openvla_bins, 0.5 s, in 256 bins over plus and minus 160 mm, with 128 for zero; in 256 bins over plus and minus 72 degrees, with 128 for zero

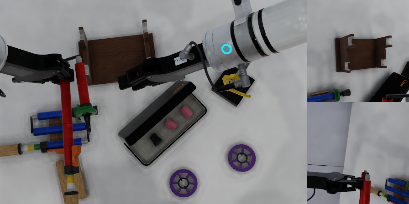R -30 -30 719, -80 26 54, 56 3 82, 25. L -141 -40 752, 50 14 86, 86 -18 -47, 15. Camera 924, 0 -26 -97

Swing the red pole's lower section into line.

114 125 125 123 123 132 100 128 128 128 128 128 128 0
